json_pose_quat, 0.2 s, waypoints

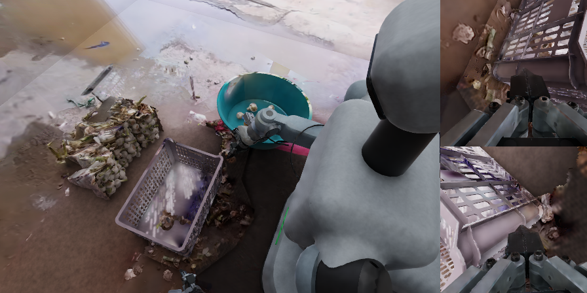R 367 -195 178, 40 30 -86, -61 -62 -50, 0. L 318 312 197, 64 -27 -72, 41 -67 62, 0. Camera 168 295 1145, 23 -47 -85, -90 -44 0
{"right": {"position": [0.367, -0.195, 0.178], "rotation": [0.226, -0.889, 0.376, -0.130], "gripper": 0.000}, "left": {"position": [0.318, 0.312, 0.197], "rotation": [0.255, 0.871, 0.315, 0.276], "gripper": 0.000}}

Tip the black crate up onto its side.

{"right": {"position": [0.381, -0.199, 0.170], "rotation": [0.240, -0.867, 0.429, -0.083]}, "left": {"position": [0.333, 0.308, 0.178], "rotation": [0.287, 0.851, 0.369, 0.239]}}
